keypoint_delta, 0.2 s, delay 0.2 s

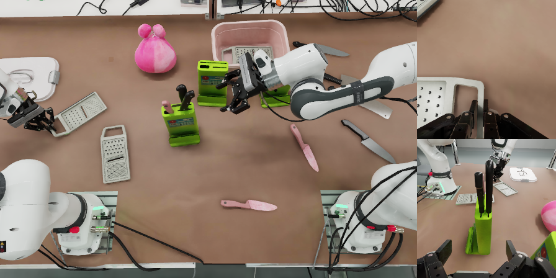R 30 791 417, -82 56 -12, -14 1 99, 84. L -700 1013 389, 26 91 -32, -79 1 -61, 11. Camera 1035, -1 95 32, 100 1 0

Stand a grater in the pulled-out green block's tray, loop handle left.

R500500500499500504501500496 L500498500507501506490502493
